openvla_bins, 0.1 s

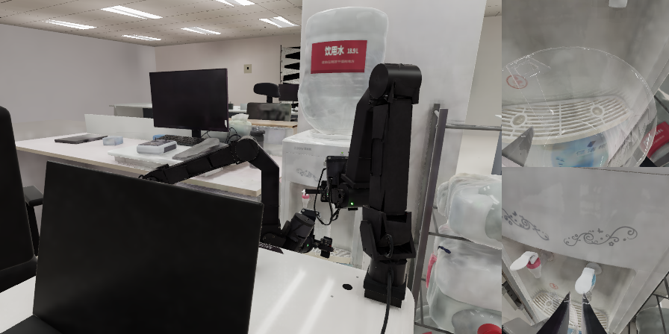R 250 75 906, 20 4 98, 98 4 -20, 10. L 217 241 988, 61 13 78, 77 13 -62, 73. Camera 374, 0 -97 -25

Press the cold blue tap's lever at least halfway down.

128 128 128 128 128 128 26 135 128 126 128 122 127 179
